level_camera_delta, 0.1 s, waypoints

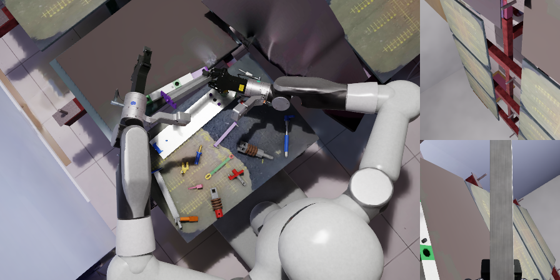R -10 1137 300, -96 7 26, 10 -81 58, 20. L -183 951 311, 6 35 93, -51 81 -28, 38. Camera 1302, 0 100 8, 100 0 0

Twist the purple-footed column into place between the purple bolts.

R502478480521485497480 L521477484506519517499
